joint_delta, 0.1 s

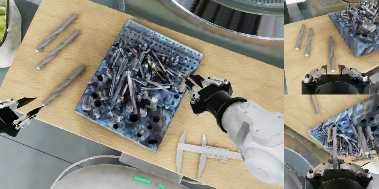R joints 49 46 -99 125 -76 12 -24, 435 9 429, 43 54 -73, -77 63 1, 11. L joints 129 -48 -64 -123 -33 18 23, 275 348 301, 64 -30 -71, -43 -90 -1, 28. Camera 202 34 1221, 20 7 -98, 34 -94 0

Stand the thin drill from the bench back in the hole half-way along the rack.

R492504497496494494498489 L491496509499494512489500
